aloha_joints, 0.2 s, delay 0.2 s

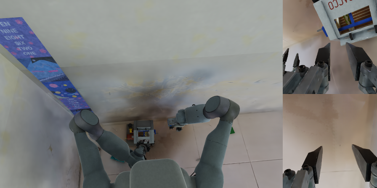R joints 40 65 -134 96 65 -19 -11, 394 -257 167, 3 -3 -100, 100 2 3, 45. L joints -22 -71 107 -131 67 21 68, 289 -9 275, 48 -26 -83, 49 87 1, 22. Camera 64 36 1572, 41 -3 -91, -8 -100 -1
[-0.390, -1.237, 1.861, -2.278, 1.172, 0.361, 1.187, 0.22, 0.696, 1.143, -2.336, 1.677, 1.128, -0.323, -0.198, 0.44]

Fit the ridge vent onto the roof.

[-0.390, -1.237, 1.861, -2.278, 1.172, 0.361, 1.187, 0.21, 0.677, 1.116, -2.407, 1.638, 1.066, -0.294, -0.200, 0.45]
